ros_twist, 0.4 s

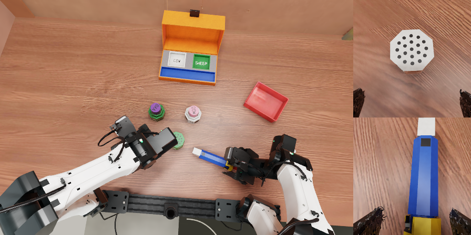R 151 -186 54, 12 65 -75, 97 -25 -5, 62. L 211 158 88, 45 43 -78, 67 -74 -3, 85. Camera 56 -8 814, 32 2 -95, 7 -100 1

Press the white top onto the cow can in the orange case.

right_twist: {linear: {x: -0.006, y: 0.010, z: -0.002}, angular: {x: 0.04, y: 0.02, z: 0.00}}
right_gripper: {position: 0.062}
left_twist: {linear: {x: 0.013, y: 0.002, z: -0.021}, angular: {x: 0.00, y: 0.02, z: -0.04}}
left_gripper: {position: 0.086}
